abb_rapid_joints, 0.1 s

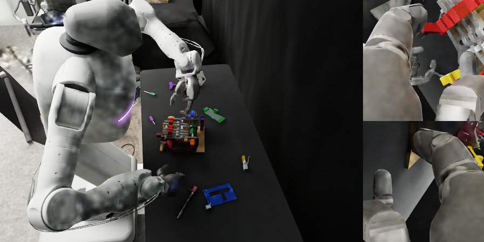R joints -16 -71 71 113 -72 -10 -11, 292 -196 72, 2 79 -62, -78 40 48, 35, tips -49 -73 198, -45 -117 199, -24 -78 97, -5 -82 91, 16 -87 80. L joints 85 -44 -6 93 -71 38 1, 345 74 191, -66 -20 -72, 73 -42 -55, 47, tips -50 67 199, -48 123 199, -25 77 99, -5 79 94, 14 83 85. Camera 259 -829 1058, 8 68 -73, 99 -12 0
T_ROB_R: MoveAbsJ [-16.3,-71.0,70.6,113.1,-72.0,-10.0,-11.5], vmax, fine, tool0;
T_ROB_R: g_MoveTo 35.4;
T_ROB_R: Set_thumb [-48.5,-72.8,198.4];
T_ROB_R: Set_index [-45.2,-116.7,198.9];
T_ROB_R: Set_middle [-24.3,-77.8,96.6];
T_ROB_R: Set_ring [-4.5,-81.7,91.4];
T_ROB_R: Set_little [16.2,-87.3,80.5];
T_ROB_L: MoveAbsJ [84.6,-44.0,-6.4,92.5,-70.9,37.5,1.4], vmax, fine, tool0;
T_ROB_L: g_MoveTo 47.3;
T_ROB_L: Set_thumb [-49.6,67.0,198.9];
T_ROB_L: Set_index [-47.9,123.4,198.9];
T_ROB_L: Set_middle [-25.3,76.8,99.3];
T_ROB_L: Set_ring [-5.3,79.2,94.0];
T_ROB_L: Set_little [13.7,82.8,84.6];

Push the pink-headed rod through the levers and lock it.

T_ROB_R: MoveAbsJ [-16.3,-71.6,70.5,113.2,-74.3,-11.7,-13.1], vmax, fine, tool0;
T_ROB_R: g_MoveTo 38.3;
T_ROB_R: Set_thumb [-48.1,-73.5,198.2];
T_ROB_R: Set_index [-45.1,-116.5,198.8];
T_ROB_L: g_MoveTo 49.3;
T_ROB_L: Set_thumb [-49.3,67.9,198.7];
T_ROB_L: Set_index [-47.6,122.6,198.8];
